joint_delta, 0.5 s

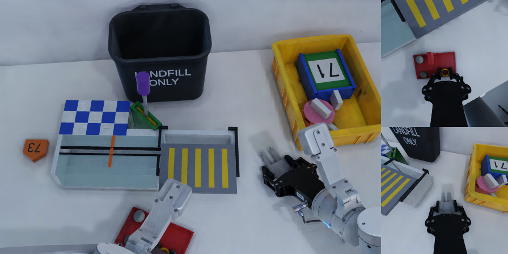R joints 68 60 -105 -96 83 0 -16, 536 -207 16, 74 34 -57, 41 -91 0, 46. L joints -83 31 108 -113 -125 23 57, 383 20 19, 37 -21 -90, -49 -87 0, 23. Camera 203 -19 744, 51 -2 -86, -4 -100 0

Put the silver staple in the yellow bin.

R520594507388444438546454 L439639448429477551412477
